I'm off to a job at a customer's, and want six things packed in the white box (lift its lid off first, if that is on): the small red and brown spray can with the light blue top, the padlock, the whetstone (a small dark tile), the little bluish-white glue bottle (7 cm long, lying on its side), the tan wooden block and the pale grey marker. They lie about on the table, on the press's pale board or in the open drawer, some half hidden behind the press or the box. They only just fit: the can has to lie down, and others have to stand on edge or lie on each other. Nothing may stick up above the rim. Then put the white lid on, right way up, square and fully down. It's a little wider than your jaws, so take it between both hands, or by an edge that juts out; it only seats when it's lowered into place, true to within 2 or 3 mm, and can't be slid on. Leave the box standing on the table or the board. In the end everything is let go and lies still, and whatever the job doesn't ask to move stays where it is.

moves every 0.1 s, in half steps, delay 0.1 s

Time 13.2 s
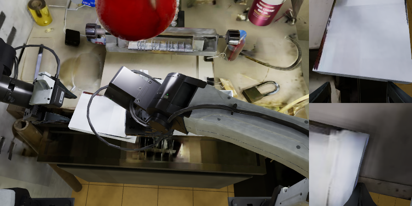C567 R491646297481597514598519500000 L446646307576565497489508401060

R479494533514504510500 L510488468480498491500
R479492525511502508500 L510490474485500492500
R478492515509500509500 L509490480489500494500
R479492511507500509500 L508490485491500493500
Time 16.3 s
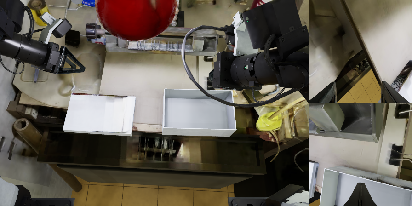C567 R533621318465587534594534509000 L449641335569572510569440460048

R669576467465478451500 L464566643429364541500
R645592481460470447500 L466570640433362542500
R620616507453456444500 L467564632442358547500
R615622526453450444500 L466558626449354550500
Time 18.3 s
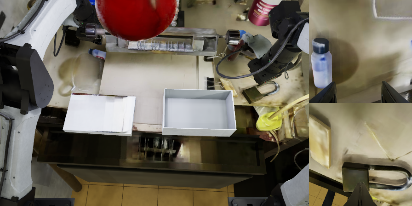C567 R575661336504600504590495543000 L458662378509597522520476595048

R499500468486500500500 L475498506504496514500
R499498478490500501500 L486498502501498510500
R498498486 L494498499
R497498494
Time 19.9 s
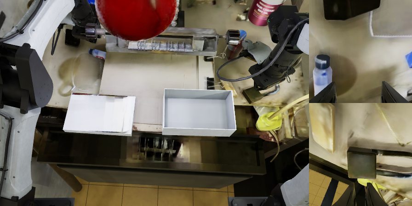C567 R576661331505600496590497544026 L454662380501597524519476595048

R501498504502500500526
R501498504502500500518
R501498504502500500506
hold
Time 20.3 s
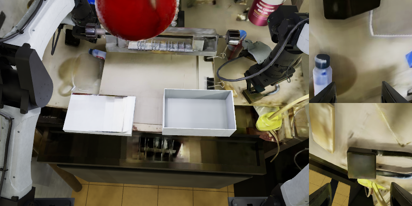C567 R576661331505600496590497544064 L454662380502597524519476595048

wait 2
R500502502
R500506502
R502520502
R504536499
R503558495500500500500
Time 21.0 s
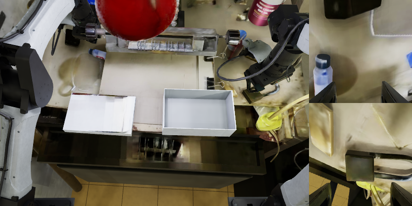C567 R576662332505600498590496544064 L454662380502597524519476595048

R503572493
R501566496
R500554502
R500536502
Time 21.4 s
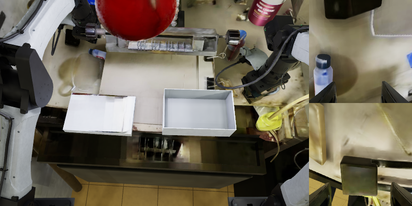C567 R576671332505600498590496544064 L454662379502597524519476595048

R500530500
R499524494
R499522492
R498520488
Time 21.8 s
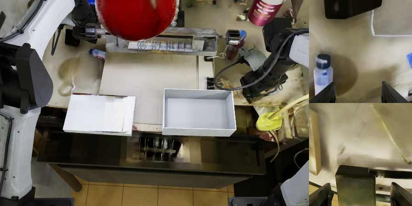C567 R576672333505600500590495544064 L454662379502597524519476595048

R498518488494500499500
R498518486494500499500
R498518486494500499500
R498516488494500501500
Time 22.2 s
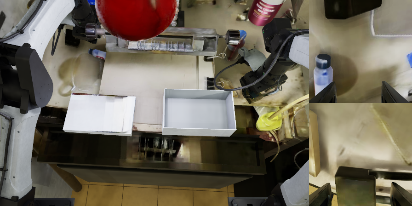C567 R576673333505600500590495544064 L454662379502597524519476595048

R499508494
hold
hold
hold
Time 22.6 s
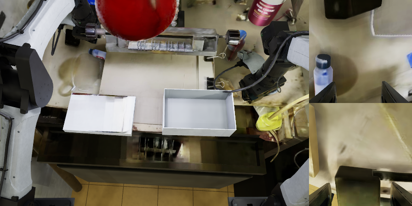C567 R576674332505600498590496544064 L454662379502597524519476595048

R500500500500500500467
R500500498500500500467
R500500498500500500483
R500500500500500500490
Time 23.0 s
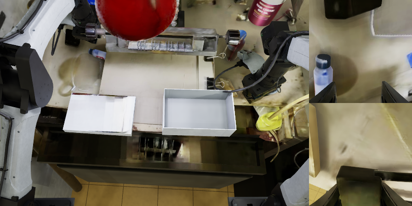C567 R576674332505600498590497544043 L454662379502597524519476595048

R500500500500500500490
R500500500500500500490
R500488500 L500496498502500498500
R498478500 L499492494
R494442499502504500490 L503482477503514477500
R489408495504508501490 L509458466506528459500
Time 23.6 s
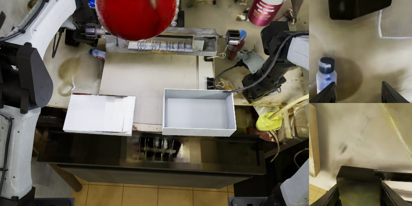C567 R576674331505600497590497544043 L454666378502598521520479596048

R475354483513520504490 L505432451503536453500
R460310475525530506490 L501412453506538455500
R442292452532538510490 L512438472507530467500
R433300431532544514490 L523474478507524477500
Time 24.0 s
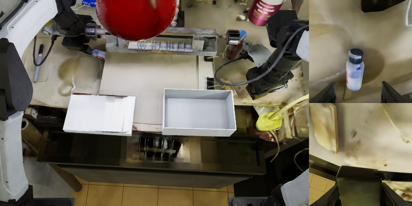C567 R572654328504600504594495534043 L451661368524596515528478594048

R429326411531548516490 L523492491504516485500
R425342402529550518490 L518490497505510491500
R418362407533546515490 L513476506509506495500
R411376416538542513490 L509478507507506495500
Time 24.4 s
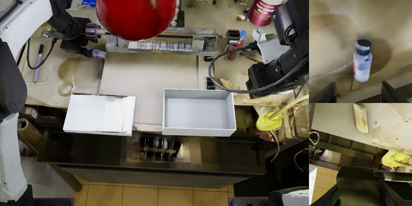C567 R560633315499599516598497520043 L453662366529595513531478593048

R398414426531532506490 L509478505508506497500
R388444435524524501490 L508478503506504497500
R379474457518522495490 L507478503506504497500
R371490476515522492490 L505478503506502497500
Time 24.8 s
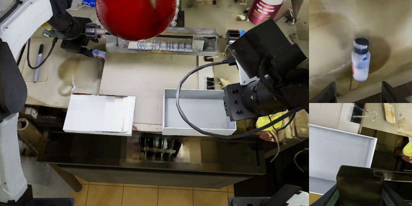C567 R540624300499597525598497517043 L454662366530595513532477592048

R390498508516530496490 L503480504
R411496527516534502490 L501484504
R450490533519532507490 L500492502
R471484535522526509490
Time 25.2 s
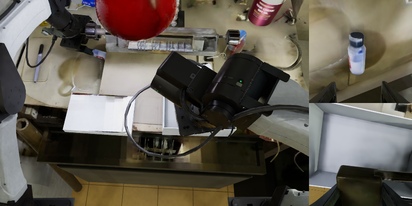C567 R521629296507597523599490512043 L454659366531594515532475591048

R486476526520516509490
R489474522517510508490 L498504500
R493474521517506506490 L498504500
R495474521517506506490 L498504500
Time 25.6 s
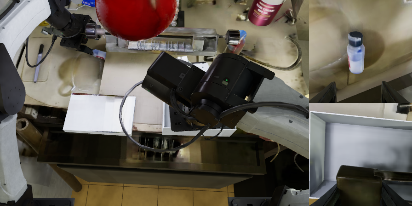C567 R519630297507597524600491505043 L454659366531594515532474591048

R495474519515504506490
R495474519515504506490
R496474517513502504490
R496476513511502505490
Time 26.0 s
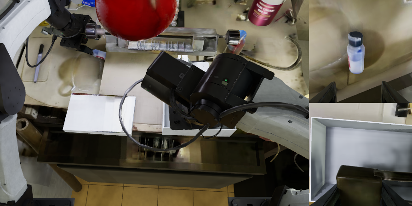C567 R519629299507596527600492503043 L454659366531594515532474591048

R497482508509500505490
R498490502
R502494500
R502496498
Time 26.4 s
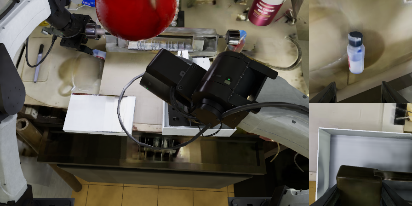C567 R518627300506595531600493502043 L454659366531594515532474591048

R504498497
hold
hold
R502506498
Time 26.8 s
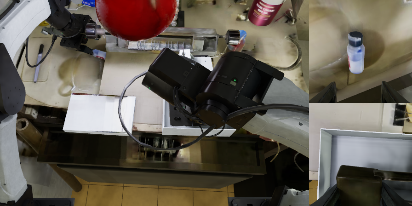C567 R518626300505595532600494502043 L454659366531594515532474591048

R502506498
R502506498
R502504498
hold
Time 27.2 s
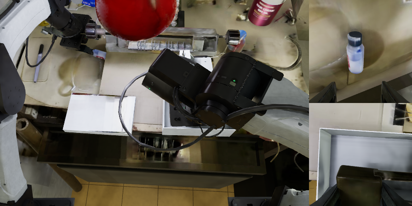C567 R519627300505595532600494502043 L454659367531594516532474591048

L500504498
L500504498
R498504500494500501490 L502508498
R498508500492502501490 L502512500
R498524498482502505490 L506528501
R495542497475500506490 L510544501
R495558495458500506490 L514564500
R490568489444498506490 L518580497494500503500
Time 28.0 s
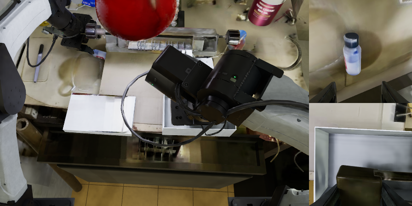C567 R519629300504596526600496501043 L455660368532593517533473591048

R486570484445496508490 L516574498494500503500
R484568476449494507490 L512560500
R486550472465494509490 L506542501
R488542473477494505490 L502532500
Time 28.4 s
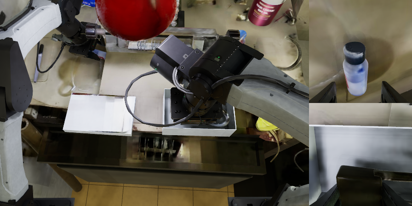C567 R519638300503600506600497500042 L458669368532594515534474590048

R489536479482496505490 L499526496
R490528485486496504490 L499526492496496503500
R490520487488496504490 L498524488494496503500
R492514489488496502490 L498524488494496503500
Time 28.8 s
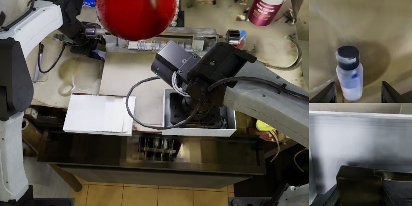C567 R519643298501600502600499501043 L458670369532593516534473590048

R494512489488498502490 L498520488494498503500
R494510487488498502490 L498520488494498503500
R494510487488498502490 L498518488494498503500
R496510486488498502490 L499512492
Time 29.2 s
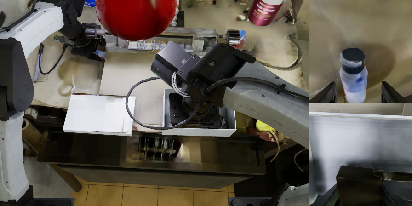C567 R519643298501600502600499501043 L458671368531594515533474591048

R496510488490498499490 L497508496
R499510492492498499490
R499506496
hold
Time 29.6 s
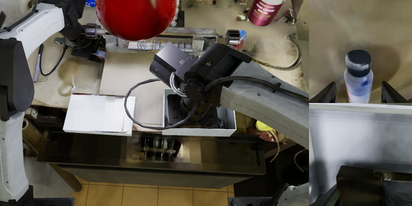C567 R517644297500600498600500502043 L458672367531594515533475591048

hold
hold
hold
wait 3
R502498500500500500514 L500502500500500500466
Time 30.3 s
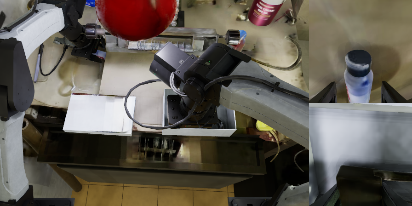C567 R518644297500600497600500503043 L458672367531594515533475591048

R502498500502500500505 L500502500500500500466
L500500500500500498481
L500496500500500498492
L502496500500500498492
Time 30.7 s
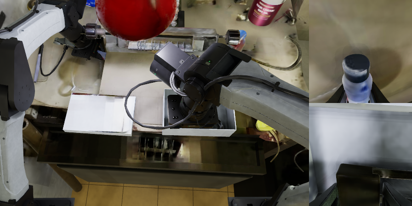C567 R518644297500600497600500502047 L458673368530594515533475591023

L504496499500502498492
L504496499
R500488502 L502486502
R500476502 L502476502
R500460502516502500500 L493448497506504501490
R502446502528500500500 L485418494510506503490
R506446499540502498500 L462376477527520508490
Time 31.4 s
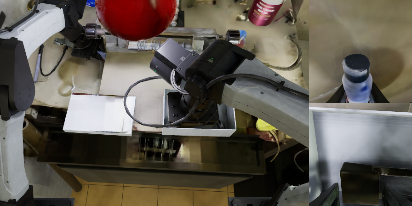C567 R518641298499600501600501503047 L458673367530594513533477591023

R507446503546502497500 L437336459542534512490
R507444509554506496500 L421316429563558527490
R510442513560508493500 L417320415578576539490
R527448534542508498500 L444350409579594555490
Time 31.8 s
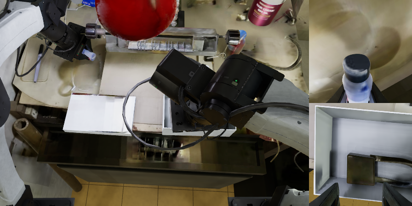C567 R518630296499597523600500506047 L449657356527594521549468581023

R544452554521508503500 L470372419574604566490
R582472591521506507500 L495386440567610573490
R603486608530498510500 L512394442560610576490
R615508611544490508500 L517398439552610579490
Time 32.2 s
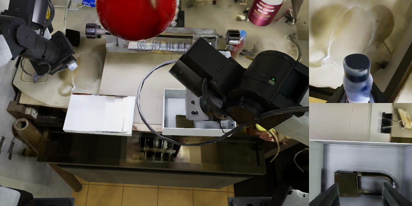C567 R528624305500593537600501499047 L444642338516591539588469535023

R614516615553486506500 L519400433544608581490
R596526630563484503500 L523410422538608581490
R583528643569482502500 L528420413532608580490
R560534647571476504500 L536438402525610577490
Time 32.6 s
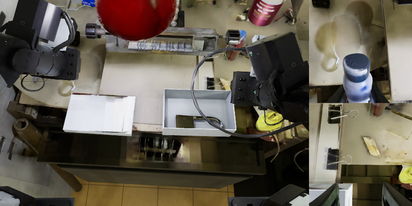C567 R553631319502584554600501495047 L450630326510587549597502477023

R544534647571472504500 L541452395519610574490
R522530636572466506500 L548466398515610573490
R508528628570466506500 L549474406512610569490
R502522611569468504500 L552474428512610567490
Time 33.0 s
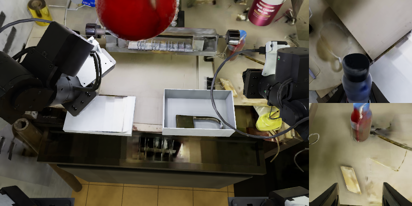C567 R566646335499571571600501500047 L459626310509587548561533428023

R498510597571472504500 L557466445513610563490
R498496581571476504500 L570456470517610562490
R500484571569480504500 L581452484519610560490
R495472565563484503500 L589450499519610562490
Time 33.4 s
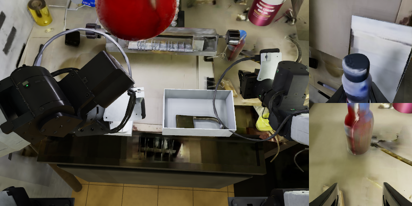C567 R569659346491557582600502509047 L470625301507589544499545411023

R492468560557486502500 L592452509521612562490
R485464553545488502500 L599458514521612564490
R486468544535492501500 L601464514522614566490
R489462534529494502500 L601474514521610564490
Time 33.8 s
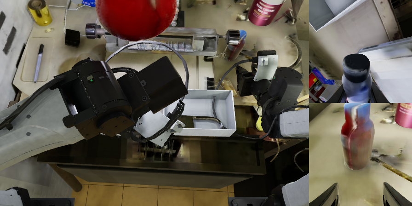C567 R569662353488543589599501513047 L488622303504589546439539431023

R490462526522494501500 L597482514519604562490
R492470515516494502500 L576490511518588552490
R492478511514494502500 L562492509514574542490
R491480509512494502500 L535492507512552529490
